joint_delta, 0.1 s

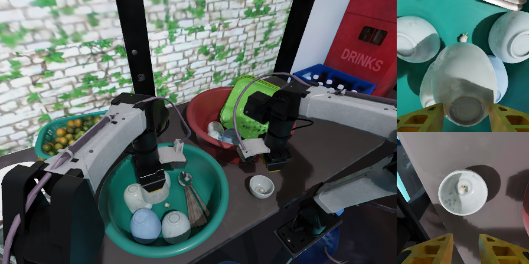R joints 15 69 59 -80 0 -57, 171 -264 150, 0 0 -100, 95 -30 0, 21. L joints -42 115 108 -86 0 53, 277 64 157, -3 4 -100, -100 8 4, 38. Camera -87 117 651, 65 -36 -67, -48 -88 0

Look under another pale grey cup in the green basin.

R500500500500500500499 L508465511479500512462
